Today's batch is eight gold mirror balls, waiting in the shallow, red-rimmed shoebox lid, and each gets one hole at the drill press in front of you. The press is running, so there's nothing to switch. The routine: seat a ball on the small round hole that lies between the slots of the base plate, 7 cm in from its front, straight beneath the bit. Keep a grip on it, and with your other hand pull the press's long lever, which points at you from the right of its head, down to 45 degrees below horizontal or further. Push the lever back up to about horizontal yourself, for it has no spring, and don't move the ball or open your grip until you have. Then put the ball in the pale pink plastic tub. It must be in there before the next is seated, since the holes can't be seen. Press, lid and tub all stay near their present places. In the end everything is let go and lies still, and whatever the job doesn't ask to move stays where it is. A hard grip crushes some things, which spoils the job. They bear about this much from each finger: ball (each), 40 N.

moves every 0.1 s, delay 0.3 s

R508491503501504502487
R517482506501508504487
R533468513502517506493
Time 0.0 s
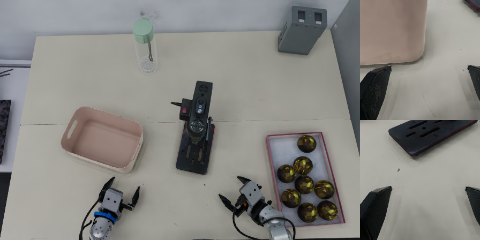C568 R540763300438545564574508567079e576739225 L460763303532534588593505464081e456741217

R544460517503522508500
R554463520501527508500
R559469520499528507500
R560480520497529505500
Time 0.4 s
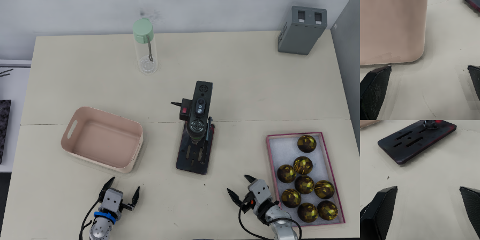C568 R549755304447541574583511554069e576739225 L460763303532534588593505464081e456741217

R560488519495529505500
R560499519492529505500
R561506518490529505500
R559511517489528505500
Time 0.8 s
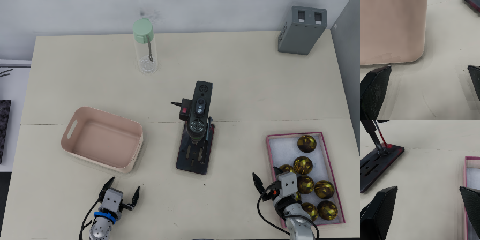C568 R570746311473539588596517522069e576740230 L460763303532534588593505464081e456741217

R558513516488528506500
R554513514489526505500
R550512511490524504500
R537508507493517503500
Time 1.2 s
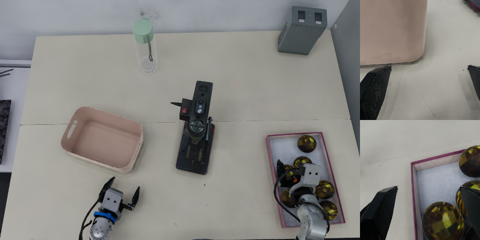C568 R590748318500548588596524487069e576739240 L460763303532534588593505464081e456741217

R525505504496511502500
R513501502498506500500
R506497502
R503494503
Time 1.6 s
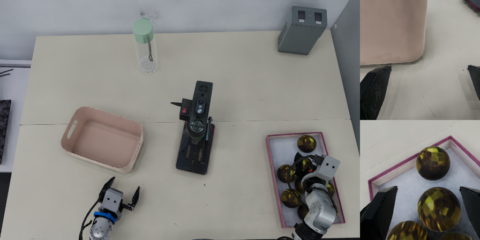C568 R604753320517557580589527462069e576737248 L460763303532534588593505464081e456741217

R501494503
R500494503
R501495503
R501496502
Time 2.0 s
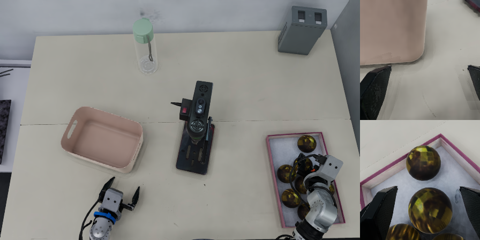C568 R605753320518557580588527461069e576736249 L460763303532534588593505464081e456741217

R500497501
R500498501
hold
hold
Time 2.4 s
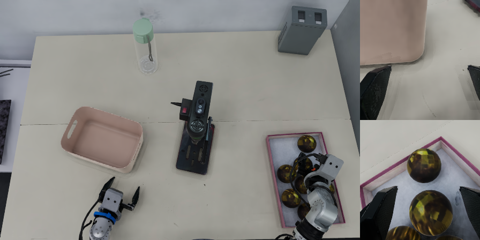C568 R605752321519557580588526461069e577736249 L460763303532534588593505464081e456741217

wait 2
R499503500497499500500
R499506500493499500500
R498513498485499501500
R498519496480498501500
R497524495477498502500
R496528494477498502500
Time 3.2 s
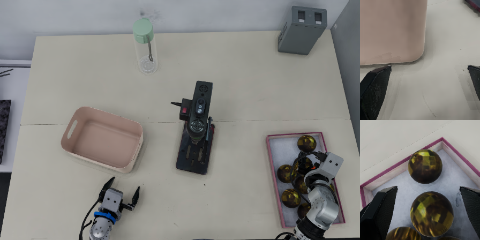C568 R605752321518562577589524460069e578733252 L460763303532534588593505464081e456741217

R496528495481499502500
R497527495485500502500
R498523496490500502500
R498518498493500501500
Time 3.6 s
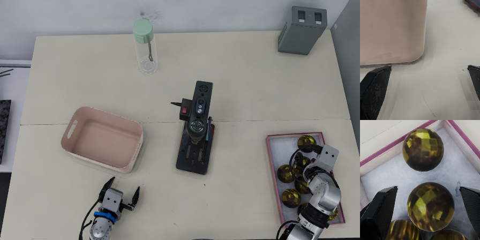C568 R604759321514579560589516458069e579728257 L460763303532534588593505464081e456741217

R500510499497500500500
R499504501
R499501501
R499502500
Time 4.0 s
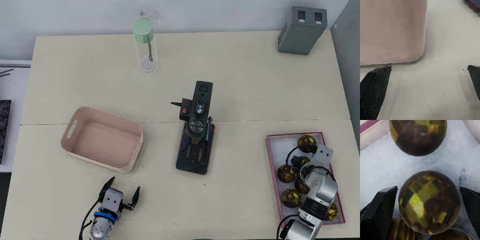C568 R603765320513584552589513457069e579726260 L460763303532534588593505464081e456741217

R499502500
hold
R499502500
hold
hold
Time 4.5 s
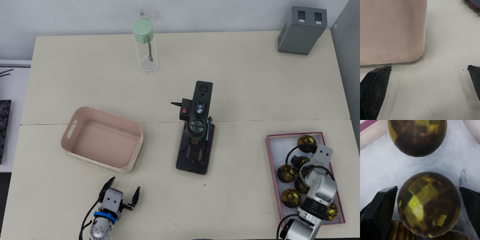C568 R603765320513584552589513457069e579726260 L460763303532534588593505464081e456741217

hold
hold
R499500500500500501494
R499500500500500500494
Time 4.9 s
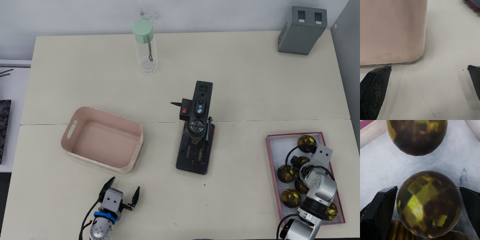C568 R603766320513584552589513457069e579726260 L460763303532534588593505464081e456741217

R499500500500500500487
R500499500500500500487
R500499500500500500490
R500499500500500500492
R501499501500500500494
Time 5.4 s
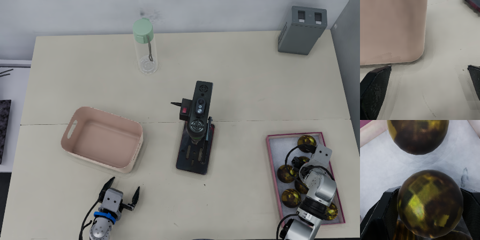C568 R603766320512585552589513457057e579726260 L460763303532534588593505464081e456741217

R501499501500500500494
R501499500500500500504
hold
hold
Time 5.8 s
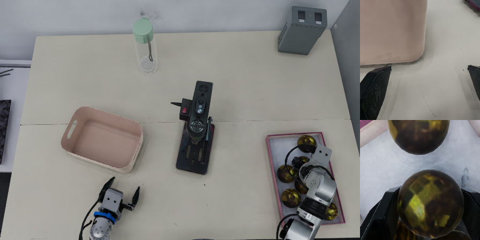C568 R602766320512585552589514457057e579726260 L460763303532534588593505464081e456741217

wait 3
R500495500504499499500
R500489499508498497500
R498477500516495495500
R494469502521493494500
R493464504524488491500
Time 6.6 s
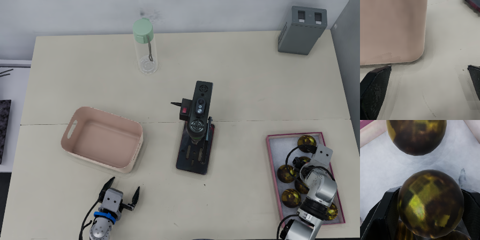C568 R604765319514583554590512458057e579728257 L460763303532534588593505464081e456741217

R491463507524485488500
R488466505522483486500
R484467505520482485500
R476473502517481483500
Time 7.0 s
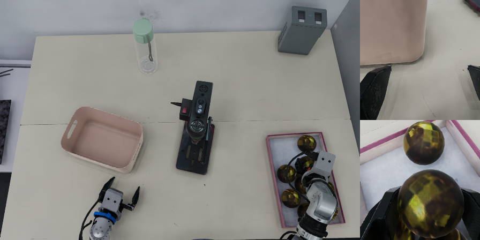C568 R603756319515566573595510471057e580733248 L460763303532534588593505464081e456741217

R471479499515481482500
R463487496512481481500
R458491494510480480500
R455494493510480480500
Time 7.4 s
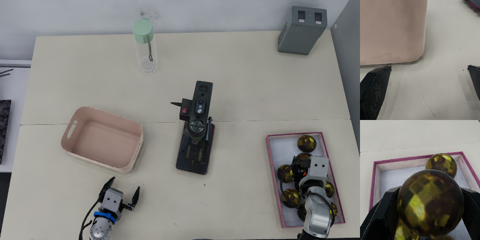C568 R595748319508548587600493495057e582734238 L460763303532534588593505464081e456741217

R454496492509480480500
R454496491510481479500
R454497491510482479500
R454499490511482480500
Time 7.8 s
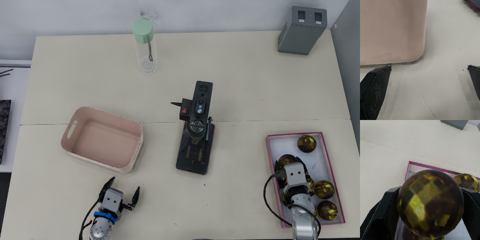C568 R577746317493539592592466521057e583735230 L460763303532534588593505464081e456741217

R454499490512482480500
R454500490512482480500 L508497499501503499500
R455500490512482481500 L515494499501506499500
R456500490513481482500 L524491498502509498500
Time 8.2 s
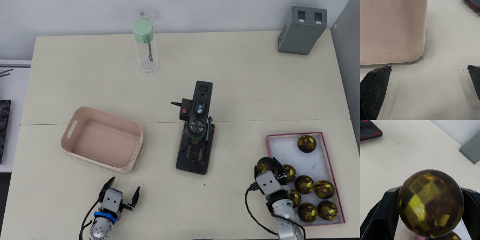C568 R562746315482532593576444534057e583734228 L460763303532534588593505464081e456741217

R457499490514481483500 L529489498502511497500
R458500491514480483500 L536487497502514496500
R461502491514481483500 L541485496502516495500
R462503491514481485500 L545483496503518495500
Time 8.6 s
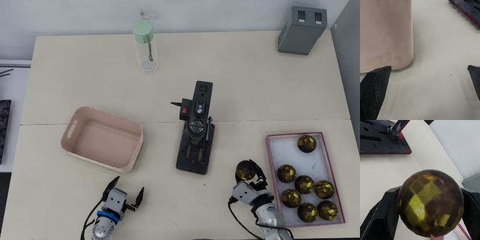C568 R545746312465525590551424541057e585732230 L466761303540532586590505456081e455741217

R463503491514480486500 L547482496503519495500
R464503492515480487500 L547482495503519494500
R465503492516479487500 L547482495502518494500
R465504491516479488500 L545484494501517494500
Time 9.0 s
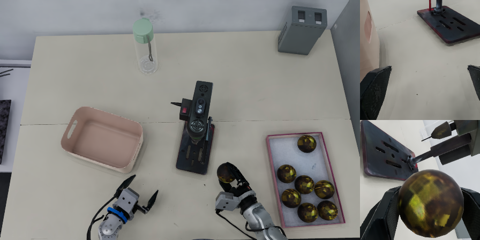C568 R531746310447520583524410537057e585732236 L480755301558527577579503439081e455741219

R464504491516479490500 L542485494501517495500
R469504492515482492500 L535488494500514495500
R473503493513485494500 L530490495500512496500
R482502496509490496500 L524492496500510496500
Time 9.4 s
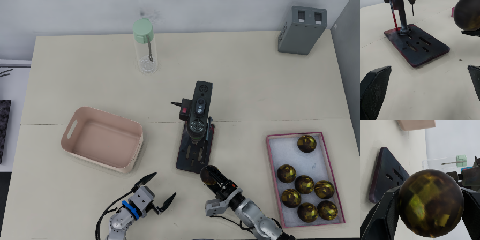C568 R518747307429515569500402522057e584731243 L495750299573521564566501425081e454742223

R488500498506494498500 L520493496500508497500
R495499501503498500500 L512496497499505498500
R498497502 L507498498499503498500
R499497503 L504497499
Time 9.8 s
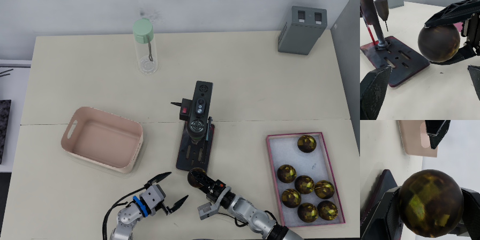C568 R510748305420514559490401509057e582731248 L503747298581519556556500417081e454743227

R499496503 L503497499
R499496503 L502498499
R500496503 L502498499
R501497503 L502498500
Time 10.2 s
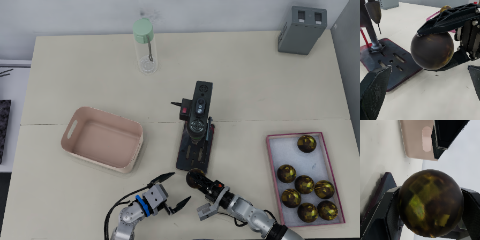C568 R510749305420514558489401508057e582732248 L504747298582519554555500416081e455743228

R501498503
hold
hold
hold
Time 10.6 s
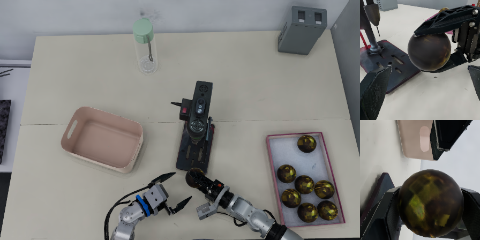C568 R509748305420512559490401508057e581732248 L505746298583517553554499416081e455743229

hold
L509501506
L518501512
L524504516
L524508517
L520509515500499503500
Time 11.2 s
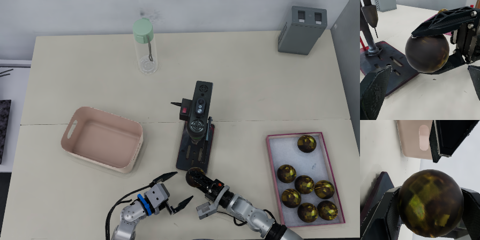C568 R509748306420512559491401507057e581732248 L508745299584516552553498415081e456744231

L516509512500499503500
L508507507
L503504504
L500501502
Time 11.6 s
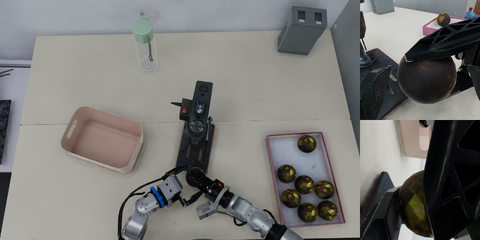C568 R509748306420512559491401508057e581732248 L516747304584517552553497415081e460746237

hold
hold
L500499502
hold
